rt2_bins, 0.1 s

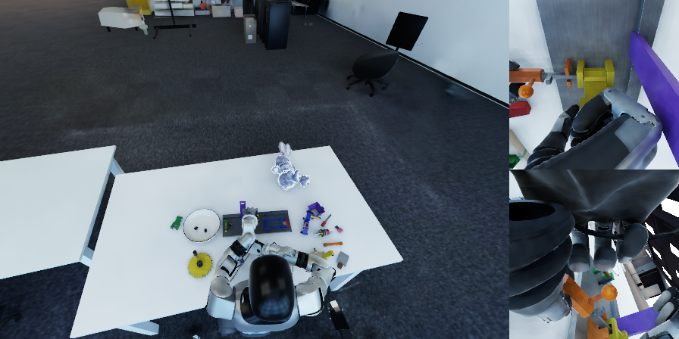R 287 34 25, 72 4 -69, 7 -100 0, 15, tips 8 -83 133, 7 -110 131, 13 -77 86, 27 -80 86, 39 -82 70. L 379 11 59, 2 -32 -95, 100 4 1, 35, tips 7 70 135, 3 118 134, 10 78 85, 25 81 82, 38 84 71. Camera -129 50 1011, 66 -4 -75, -4 -100 2

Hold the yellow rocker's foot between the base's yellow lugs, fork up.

0 129 128 128 128 125 127 255 128 128 128 128 128 128 128 128 128 128 128 128 128 128 128 128 128 128 128 128 128 255 128 128 128 128 128 128 128 128 128 128 128 128 128 128 128
